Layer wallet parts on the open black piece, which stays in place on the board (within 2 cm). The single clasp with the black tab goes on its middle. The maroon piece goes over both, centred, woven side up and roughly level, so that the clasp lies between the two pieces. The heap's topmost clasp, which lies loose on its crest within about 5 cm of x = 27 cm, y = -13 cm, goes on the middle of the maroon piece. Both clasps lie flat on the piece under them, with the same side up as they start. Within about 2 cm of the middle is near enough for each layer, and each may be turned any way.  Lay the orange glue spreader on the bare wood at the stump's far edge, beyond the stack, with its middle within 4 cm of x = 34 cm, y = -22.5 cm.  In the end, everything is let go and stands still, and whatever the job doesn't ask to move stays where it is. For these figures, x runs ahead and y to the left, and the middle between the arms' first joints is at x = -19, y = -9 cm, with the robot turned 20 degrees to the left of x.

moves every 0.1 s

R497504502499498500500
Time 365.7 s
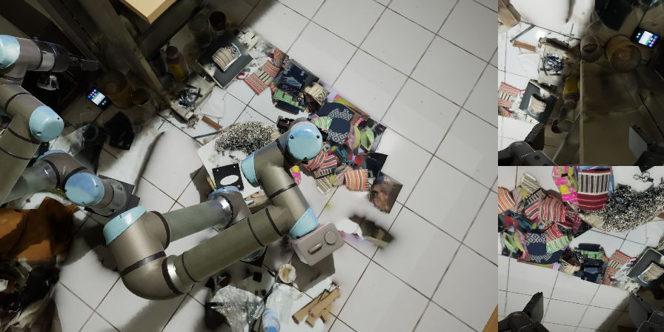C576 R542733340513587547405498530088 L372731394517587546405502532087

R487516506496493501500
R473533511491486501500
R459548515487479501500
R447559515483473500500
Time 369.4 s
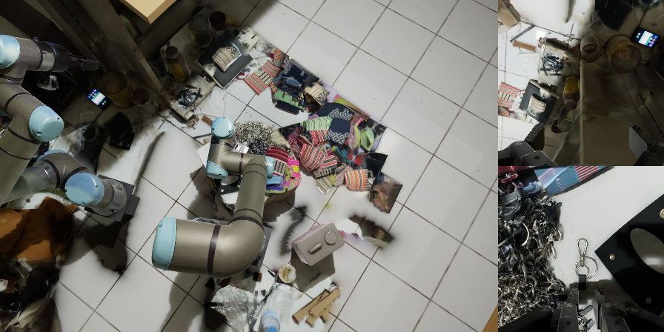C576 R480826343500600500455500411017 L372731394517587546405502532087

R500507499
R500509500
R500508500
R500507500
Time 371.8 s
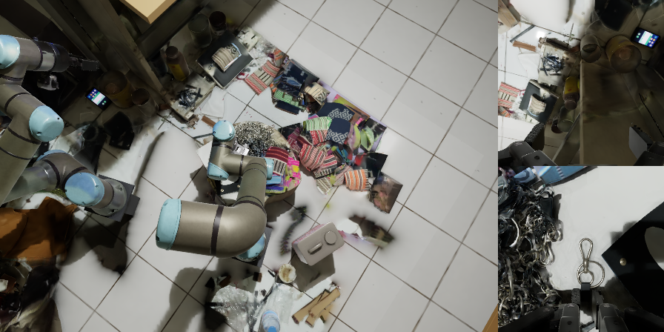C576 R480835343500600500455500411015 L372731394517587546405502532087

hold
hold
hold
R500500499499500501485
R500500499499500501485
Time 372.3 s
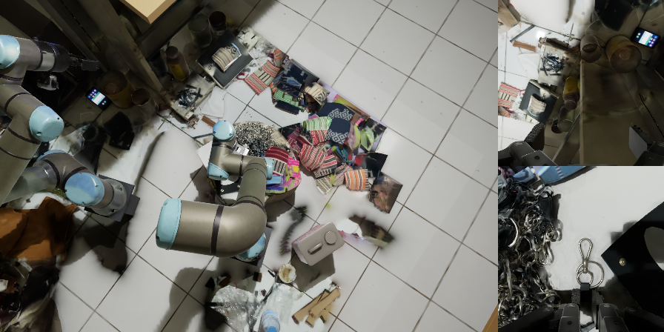C576 R480835343500600499455499411012 L372731394517587546405502532087

R501499500500500500485
R501498502501500500492
R500494501500500500492
R499490499500500500492
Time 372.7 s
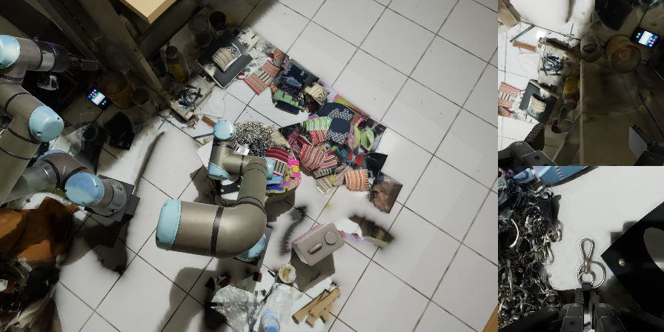C576 R480834343500600499455499411008 L372731394517587546405502532087

R500486500
R501486501
R500486501
R500486500
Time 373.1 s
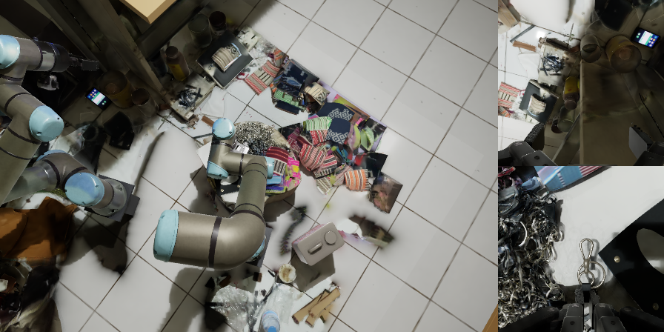C576 R480829343500600500455500411008 L372731394517587546405502532087

R500490500
R500496500
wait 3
R499499498500498500492
R496499490500492500492
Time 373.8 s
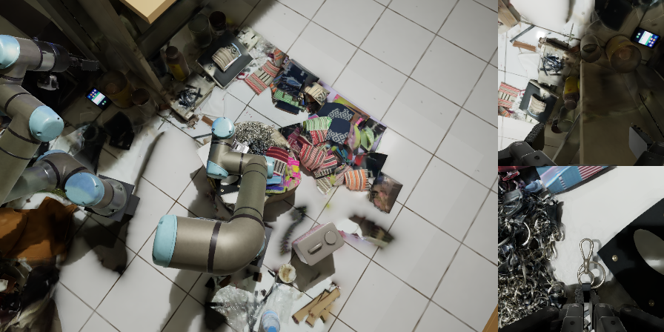C576 R480827343500600500456500410008 L372731394517587546405502532087

R491498478499483500492
R487499466499476500492
R485500460500471500492
R485502458500468500492
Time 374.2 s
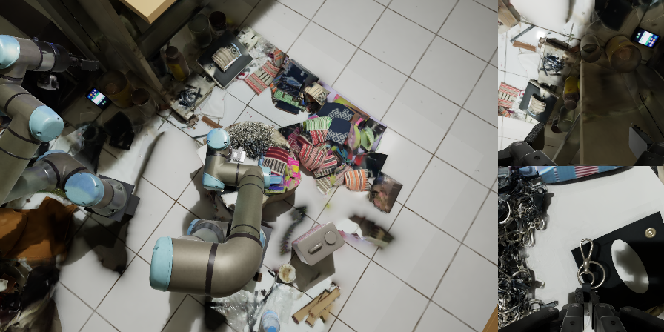C576 R476827331500600500486500401008 L372731394517587546405502532087

R486503459500468500492
R488504463499471500492
R491504469500477500492
R494504480500485500492
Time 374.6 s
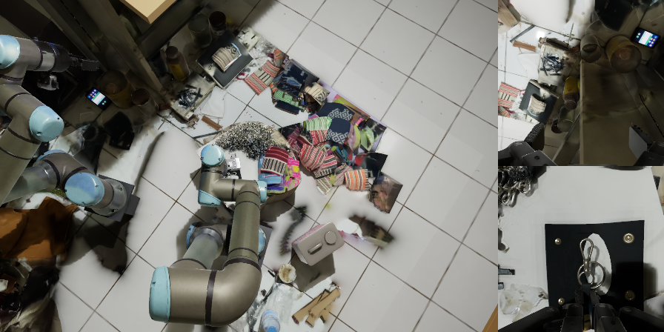C576 R472828320500600499518499402008 L372731394517587546405502532087

R498502490500494500492
R499501497
hold
hold
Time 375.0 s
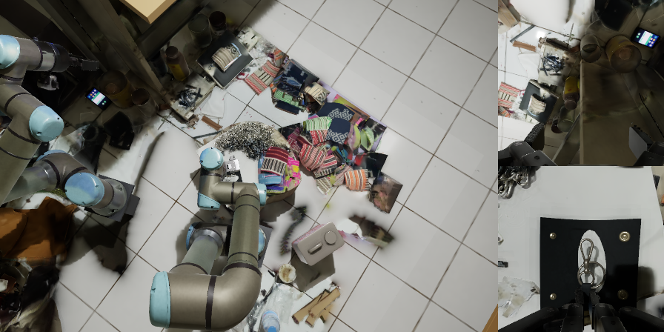C576 R471828317501600500523499403008 L372731394517587546405502532087

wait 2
R500502500
R501504500
R501505500
R501505500
R500504500
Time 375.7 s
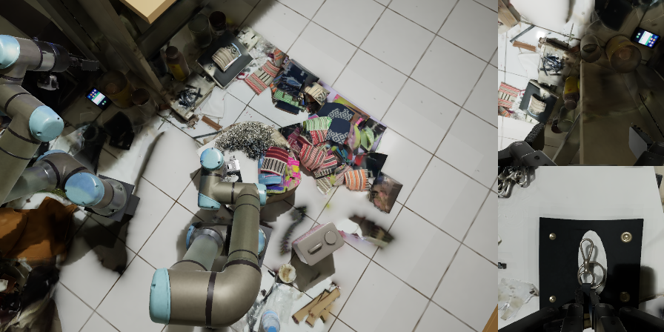C576 R471830317501600500523499403008 L372731394517587546405502532087

R500504500
R500503499
R500503499
R500503499
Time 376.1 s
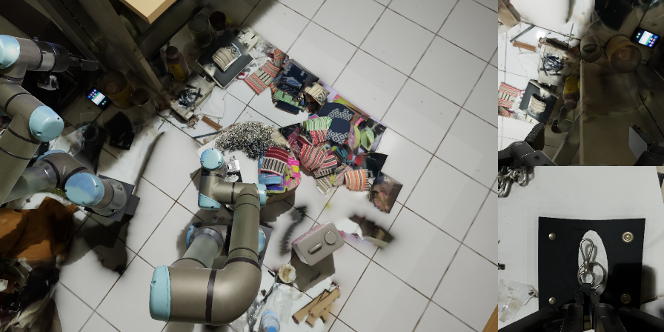C576 R471831317501600500523499403008 L372731394517587546405502532087

R500503499
R500503499
R500503500
R500504500
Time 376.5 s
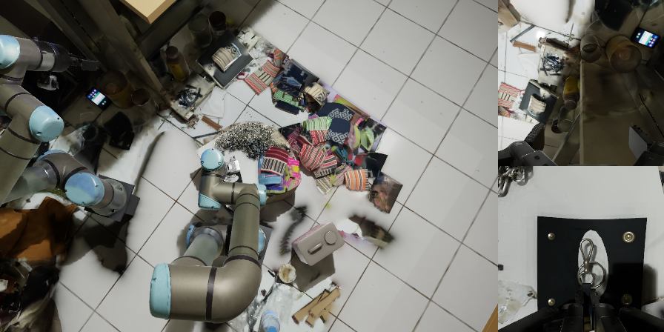C576 R471832317501600500523499403008 L372731394517587546405502532087

R501504499
R501504499
R501503499
R500503500
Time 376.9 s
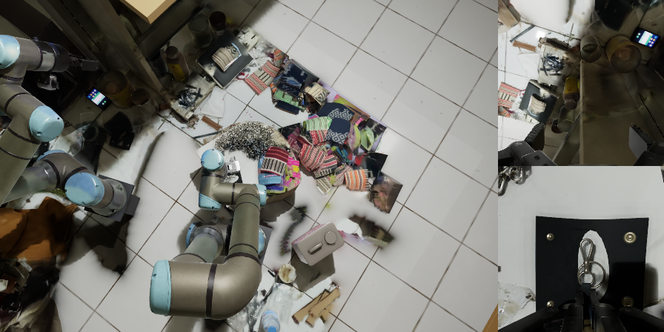C576 R472833317501600500523499403008 L372731394517587546405502532087

hold
hold
hold
hold
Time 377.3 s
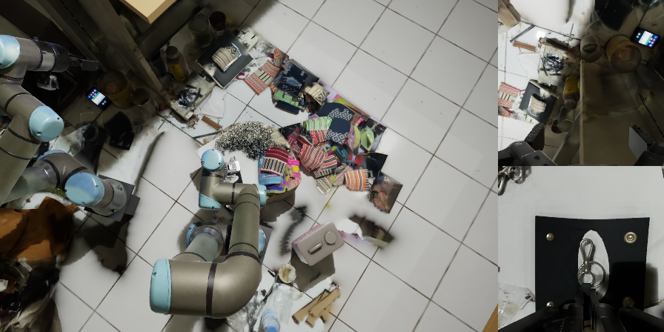C576 R472833317501600499523499403008 L372731394517587546405502532087

R500500499500500501524
R500499500500500501524
R500495500500500500524
R500492500500500500514
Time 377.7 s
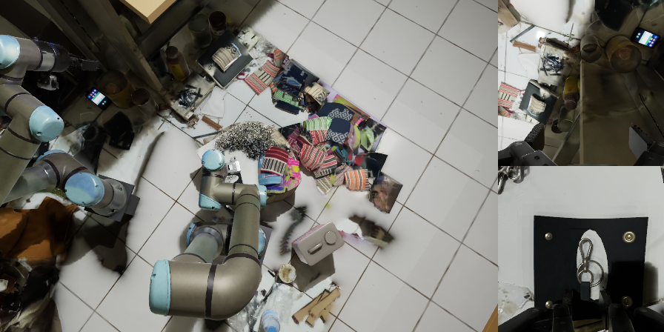C576 R472832317500600499523499403031 L372731394517587546405502532087

R500488501
R500488501
R500488501
R500488501
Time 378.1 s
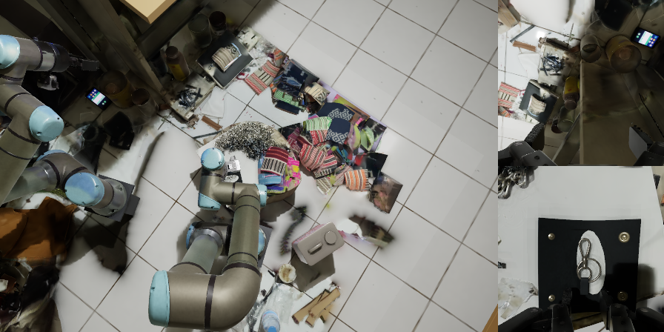C576 R472828317500600499523499403032 L372731394517587546405502532087

R500492501
R500496501
hold
hold
R502498502499500500500
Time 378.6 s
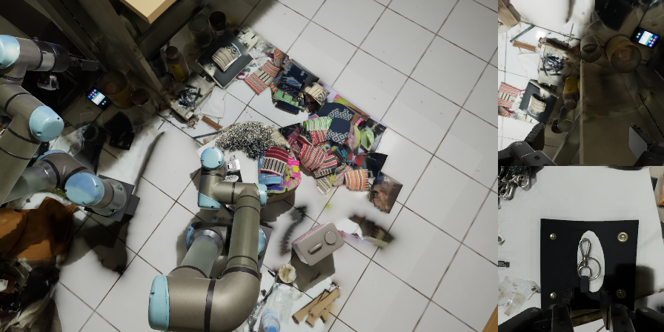C576 R472827317500600499523500403032 L372731394517587546405502532087

R506496508496502499500
R513492516492505499500
R520489524488508499500
R528485530485510499500
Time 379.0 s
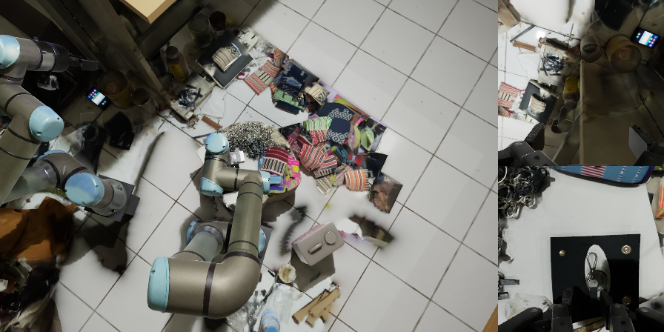C576 R477824323500599488517489402032 L372731394517587546405502532087

R535484535481511498500
R541483538478512499500
R547483539476513499500
R552484539476514500500
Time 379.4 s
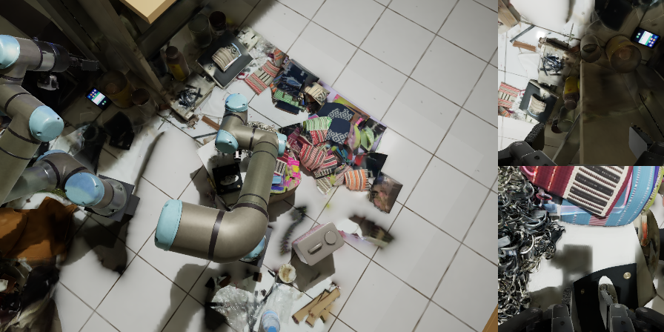C576 R492817337498592462501462408032 L372731394517587546405502532087

R557486538475514500500
R560488535475513501500
R561490531475512502500
R560492526476511503500
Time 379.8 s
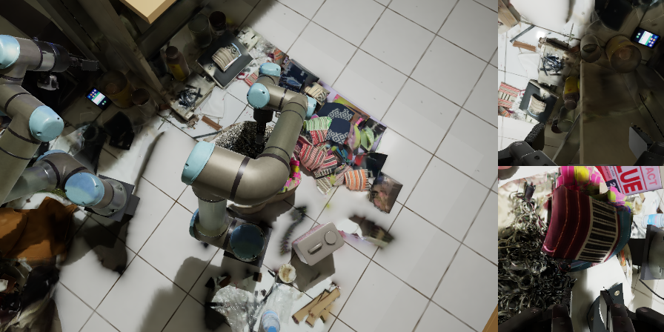C576 R514812349488576436489435425032 L372731394517587546405502532087

R558495521477510503500
R554497516479509503500
R548499511482508504500
R540500508486506504500
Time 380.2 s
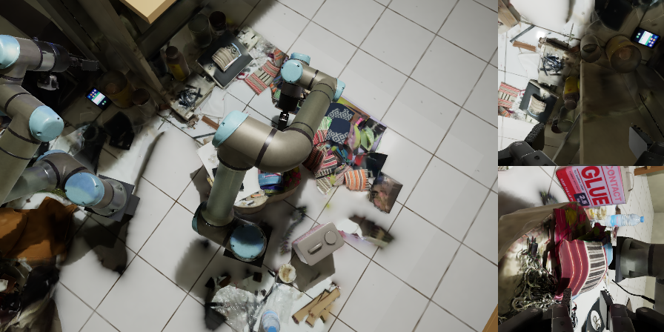C576 R533811355476556421485417446032 L372731394517587546405502532087

R530501505490504503500
R518501503494502501500
R508501500497501500500
R502500500
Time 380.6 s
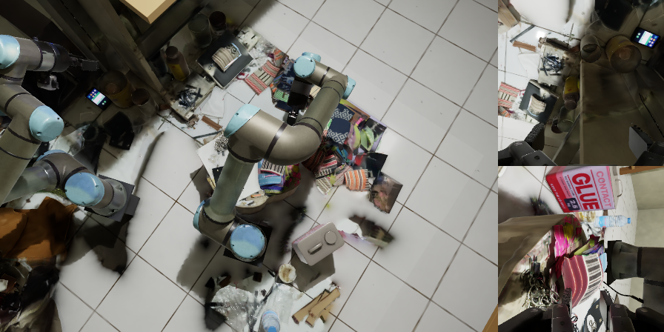C576 R539811356473550418485413452032 L372731394517587546405502532087

hold
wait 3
R498513493
R494536480
R492545474
